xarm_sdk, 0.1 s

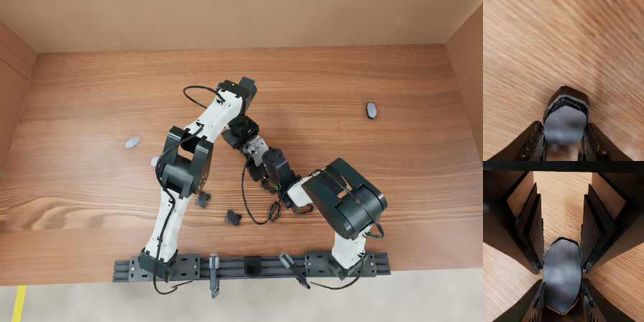R 346 -3 14, 68 51 -53, 59 -81 -1, 30. L 368 13 22, -25 -16 -96, 60 -80 -2, 25. Camera 19 0 903, 32 3 -95, -2 -100 -4
right.set_servo_cartesian([346.5, -2.6, 13.8, -179.4, -58.2, 35.8])
right.set_gripper_position(267)
left.set_servo_cartesian([367.6, 13.5, 22.5, -178.5, 17.2, 37.7])
left.set_gripper_position(223)

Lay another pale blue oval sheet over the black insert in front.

right.set_servo_cartesian([346.7, -2.5, 13.9, -179.4, -58.3, 35.8])
right.set_gripper_position(225)
left.set_servo_cartesian([367.8, 13.4, 22.6, -178.5, 17.2, 37.7])
left.set_gripper_position(198)
